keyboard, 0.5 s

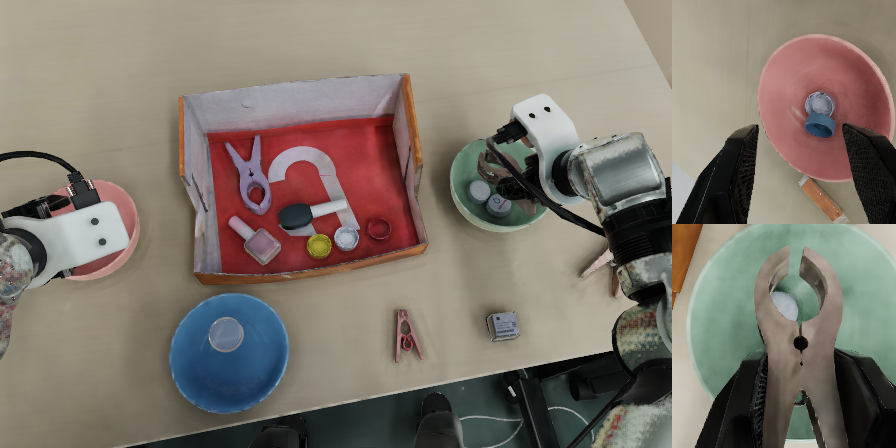R 219 590 317, -25 89 37, 88 5 47, 33. L -282 536 238, 0 78 63, 26 60 -75, 45. Camera 665, 0 91 41, 100 0 0

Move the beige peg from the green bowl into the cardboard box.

R> r11 s2 x33 L> a11 f32 w11 k15 q8 j1 x1
